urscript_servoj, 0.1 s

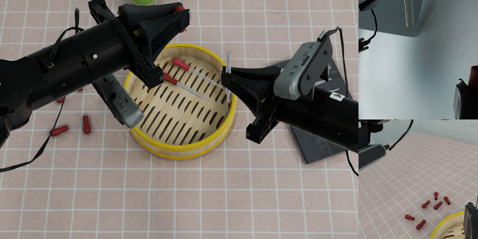R joints 24 62 -44 84 31 -78, 252 -59 300, 53 81 -24, 78 -58 -23, 5. L joints -28 73 -67 -79 31 -111, 297 13 380, 50 -85 -14, 83 52 -21, 10. Camera -14 6 865, 35 1 -94, -3 -100 -2
servoj([0.4173, 1.0767, -0.7657, 1.4712, 0.5484, -1.3675]) # right
rq_move(241) # right
servoj([-0.4915, 1.2793, -1.1682, -1.3721, 0.5487, -1.9287]) # left
rq_move(229) # left

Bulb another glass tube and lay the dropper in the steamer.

servoj([0.4743, 1.1427, -0.8690, 1.4948, 0.5257, -1.3990]) # right
rq_move(255) # right
servoj([-0.5772, 1.3322, -1.2769, -1.4000, 0.5324, -1.9855]) # left
rq_move(255) # left
